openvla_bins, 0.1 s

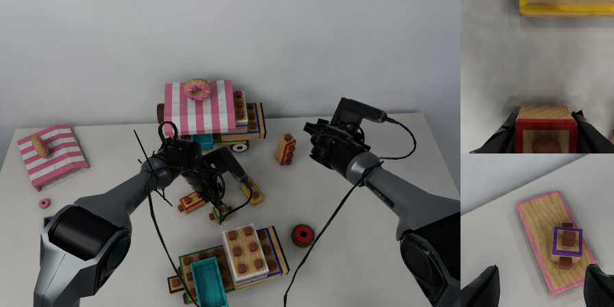R 256 -45 824, 34 -14 93, 88 39 -26, 53. L -45 92 864, 22 41 88, 52 72 -47, 31. Camera 800, 0 -54 -84

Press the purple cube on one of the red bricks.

134 133 135 128 132 132 133 128 128 128 128 128 128 0
